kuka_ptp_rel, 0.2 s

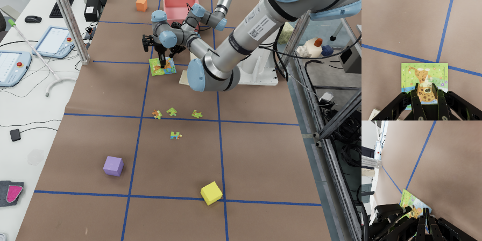R joints 22 -59 83 -47 80 134, 474 -62 20, 49 31 -82, -69 -43 -58, 5. L joints -33 -148 -61 -103 -113 -80, 525 13 19, 0 0 -100, 24 -97 0, 45. Camera 397 1098 1017, 0 -57 -82, -100 -3 2

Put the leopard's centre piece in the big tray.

R: PTP_REL {A1 0.01, A2 -0.02, A3 0.09, A4 -0.07, A5 0.01, A6 -0.01}
R: GRIP(5.4)
L: PTP_REL {A1 -0.12, A2 -0.10, A3 -0.25, A4 0.81, A5 -0.14, A6 -0.51}
L: GRIP(44.7)
